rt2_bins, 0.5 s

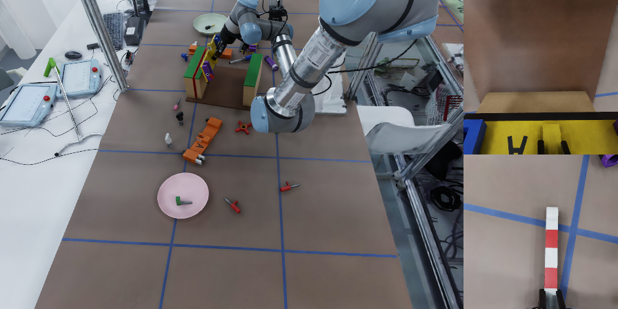R 186 -488 23, -5 27 -96, 98 18 0, 14. L 504 -40 197, 48 -8 -88, 17 98 0, 21. Camera 377 1112 1026, 3 -58 -82, -100 -4 0

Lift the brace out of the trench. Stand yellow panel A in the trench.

0 128 128 128 128 128 128 255 130 128 109 128 128 128 255
